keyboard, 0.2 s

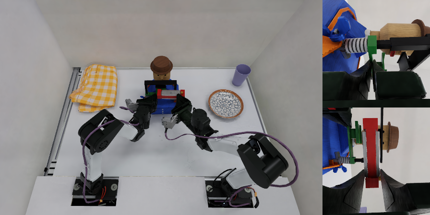R 65 735 505, -60 7 80, -2 -100 7, 31. L -47 803 577, 9 6 99, 0 -100 6, 5. Camera 935, -2 85 53, 100 2 0

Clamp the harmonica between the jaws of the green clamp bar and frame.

R> a5 x31 L> x5
